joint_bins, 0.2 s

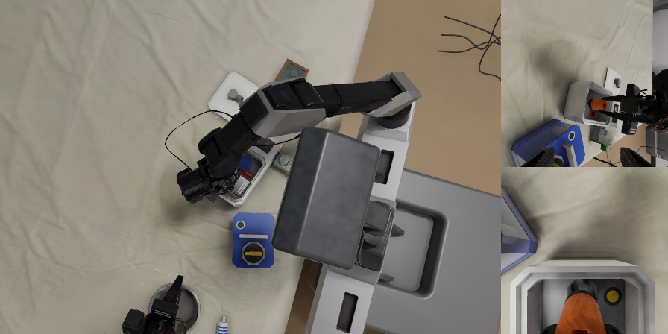R joints 44 133 -113 56 -12 -29, 329 -38 123, 0 0 -100, 95 -31 0, 29. L joints 4 104 -90 61 -51 4, 346 219 274, 0 -76 -64, -1 -64 76, 45. Camera 235 71 1062, 5 -17 -98, -96 -28 0

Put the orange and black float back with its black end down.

128 130 127 127 127 128 46 128 129 125 131 128 129 126
